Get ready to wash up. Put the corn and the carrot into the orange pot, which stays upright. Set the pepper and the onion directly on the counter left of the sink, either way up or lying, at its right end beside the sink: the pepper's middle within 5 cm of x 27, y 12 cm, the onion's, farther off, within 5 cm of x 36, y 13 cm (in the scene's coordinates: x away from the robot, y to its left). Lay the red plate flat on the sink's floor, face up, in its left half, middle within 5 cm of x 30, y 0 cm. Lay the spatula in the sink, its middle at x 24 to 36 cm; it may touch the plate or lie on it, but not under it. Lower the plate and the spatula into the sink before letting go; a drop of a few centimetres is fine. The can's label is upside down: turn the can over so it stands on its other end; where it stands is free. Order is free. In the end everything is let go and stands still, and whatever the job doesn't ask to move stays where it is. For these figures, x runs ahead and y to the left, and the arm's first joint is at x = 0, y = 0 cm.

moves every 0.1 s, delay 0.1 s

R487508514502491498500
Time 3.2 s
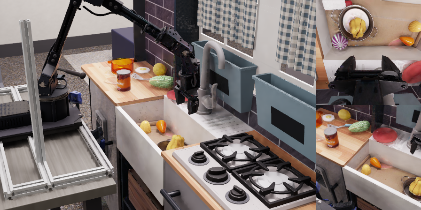C524 R519628533505599513452491587053

R475517529506482496500
R464523540506476496500
R460525544505473495500
R457530544503471496500
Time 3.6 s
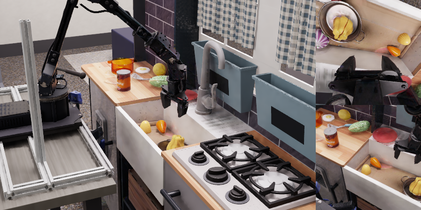C524 R507637545505598521426489566053

R456534542501470496500
R459534538499471496500
R463534534497473497500
R477530526497480497500
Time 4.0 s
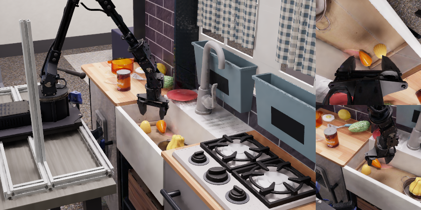C524 R495647559504597524406496534053

R490525519497486497500
R496516509498493498500
R498507503
R501502501
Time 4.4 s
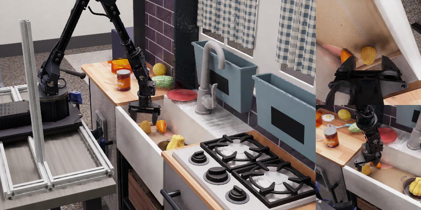C524 R490655565502598521401498517053

hold
hold
hold
hold
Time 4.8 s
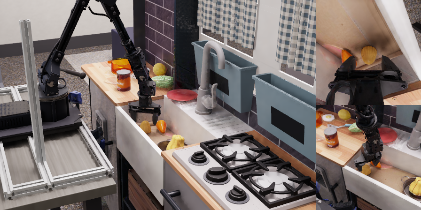C524 R490655565503598521402499517053

hold
hold
hold
R499510501
R499520504
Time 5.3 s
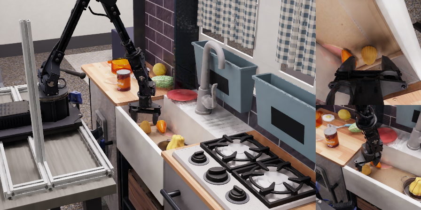C524 R490656565504598521402500517053

R497520503
R497515503
R500507502500500501460
R500502501500500501460
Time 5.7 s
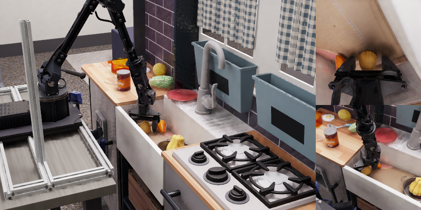C524 R490662567503598522402499517046

R500501500500500501462
R500500500500500500469
R500500500500500500469
R499500499500500501469
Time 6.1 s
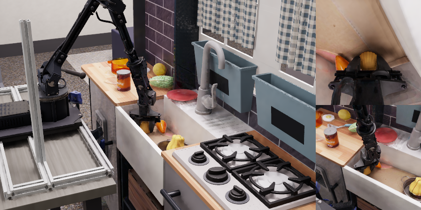C524 R490663567503598522402499517032

R496489496500501502490
R493478492500503503490
R496467495503504500490
R500462497504507498490
R501460499504507497490
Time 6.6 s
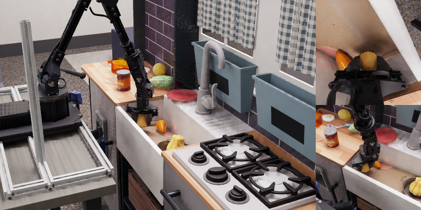C524 R488655567502597523403497522032

R500460500504506496490
R500475499503503497490
R500490498
R498498497
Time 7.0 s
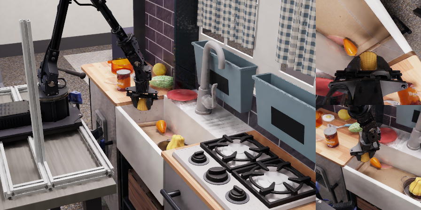C524 R489643567507596527404499529032

R499498497
R499498498
R499498498
R499499498
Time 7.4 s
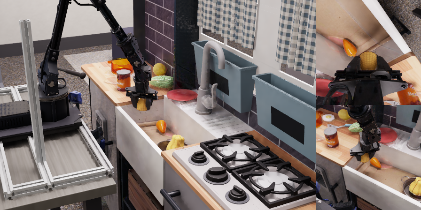C524 R488643567507596527404499529032

hold
hold
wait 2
R499483517503497497490
R499465534506494494490
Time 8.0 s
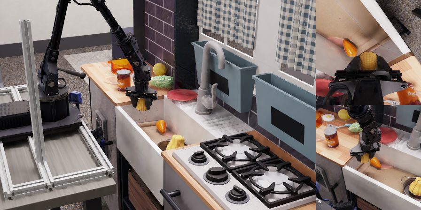C524 R488642567507596528405498530032

R496454544507493493490
R492452549507492493490
R488455552506491494490
R486459555506491496490
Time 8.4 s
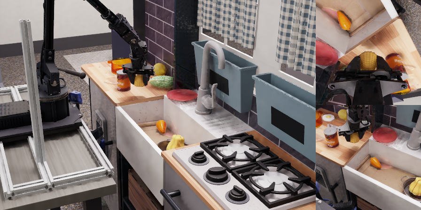C524 R486626581510593536403502524032

R483469559504491499490
R482478560501491500490
R480485563500492501490
R478494564498493502490
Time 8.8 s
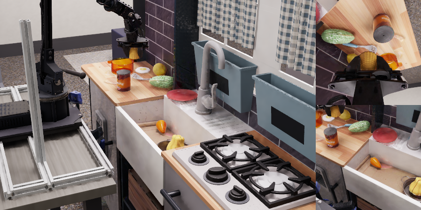C524 R481612603509591541401502517032

R477504565496495502490
R476511565496496502490
R476525559494498502490
R478536553492501502490
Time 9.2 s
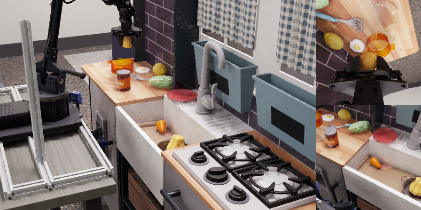C524 R474612627505592538401499514032

R483538535491502502490
R488536519491502502490
R494521508495501501490
R497509504
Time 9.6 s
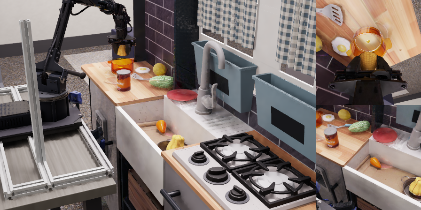C524 R469625639502596527402497518032

R498503503
R498502503
R498502503
R498502503
R498502502
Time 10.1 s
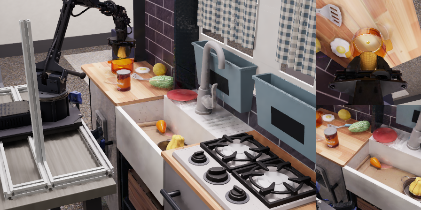C524 R469625639503596527402498518032

R498502501
hold
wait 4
R504512497
R507523494499501500490
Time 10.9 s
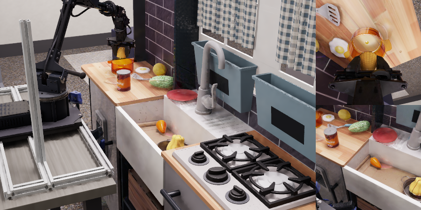C524 R468626640503596527402498518032

R506521494
R503516495
R502507498500500500514
R502502498500500500509
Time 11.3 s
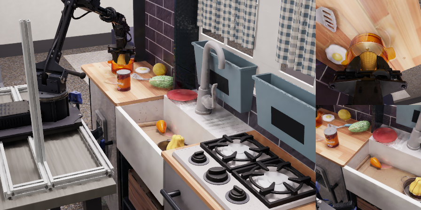C524 R468632639503597526402498519033

R502501498500500500506
R502501498
R502501498
R502501498
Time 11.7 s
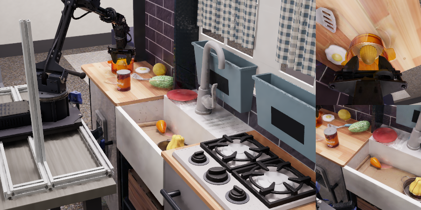C524 R468632639503597526402498519041

R502500499
R502500500
hold
hold
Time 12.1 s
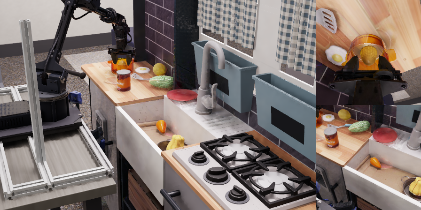C524 R469632639503597526402498518041

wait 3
R501483502501501500500
R502464504503501499500
R505466489504501500500
R508469475506500501500
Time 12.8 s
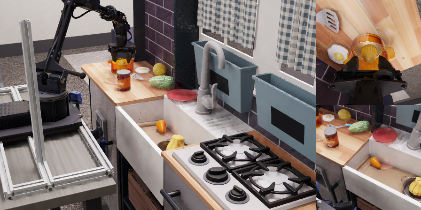C524 R469628638503597526402498518041

R515477455506500502500
R521482444508502503500
R524485438509506502507
R526488437509508500507
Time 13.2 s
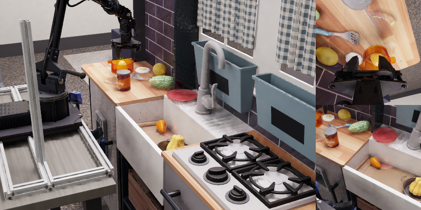C524 R474621620500594533401494515042

R526495437507510498508
R526500437507513497505
R526507438505515497505
R526512439503516496500
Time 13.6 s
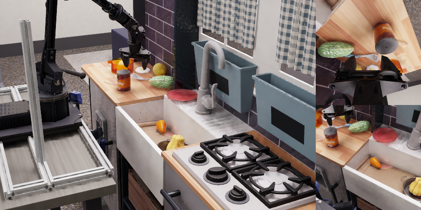C524 R485623592508590542404496527052

R526525442500515498500
R525535445497515500500
R524539459496512500500
R522542471495508501500
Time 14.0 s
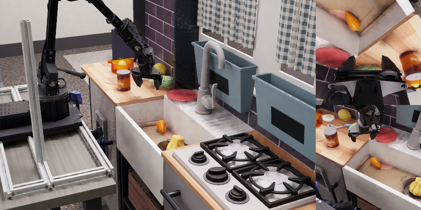C524 R496634572519590539409501542053

R516544485495503502500
R513545493495500502500
R507539502496499504500
R503534507497499506500
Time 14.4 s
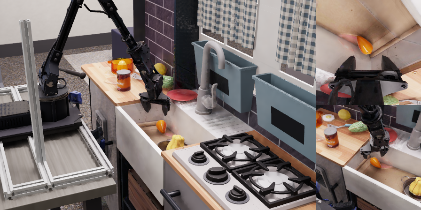C524 R500651568516593532409501542053

R502519506499499503500
R502506504
R502500504
R502499504
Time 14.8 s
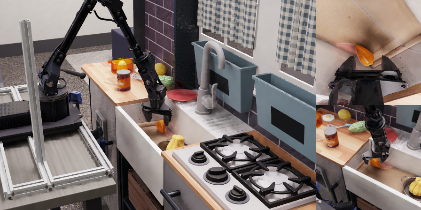C524 R500656568513594530409499542053

R502499504
R502499504
R500500503
hold
hold
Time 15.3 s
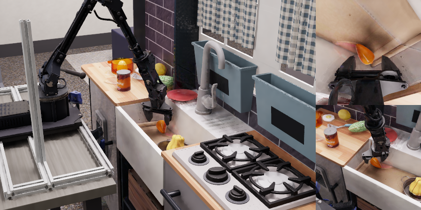C524 R501656568514594531409500542053

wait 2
R501510503
R502520506
R500521505
R499516504
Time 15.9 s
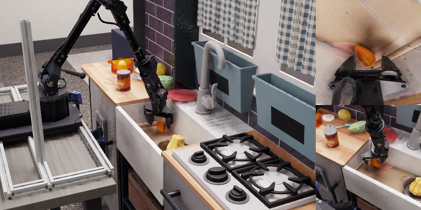C524 R502661570514594531409499542053

R500507502499499500460
R501502500499499500460
R501500500500500500462
R500500500500500500470
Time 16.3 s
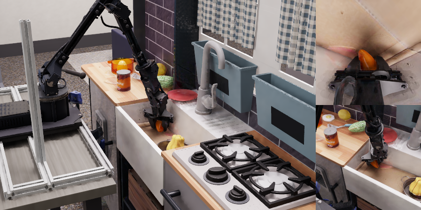C524 R502663571514594531410499543030

R499500499500499500471
R500500499499499500472
R500500499499500500472
R497489496500500500490
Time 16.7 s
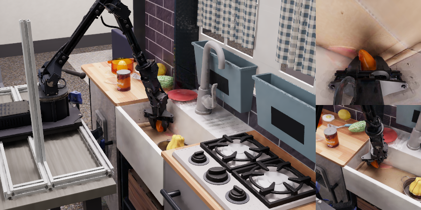C524 R502663571514594531410499543029

R494478493501500501490
R494469494503500499490
R495463496504499496490
R494461497504498497490
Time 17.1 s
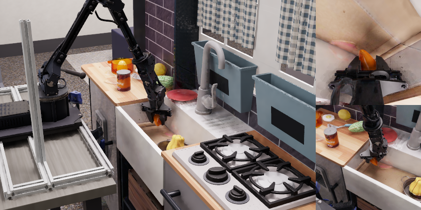C524 R500656570515594532409500542029

R493461498505495499490
R496475498503497499490
R500490496
R499498497
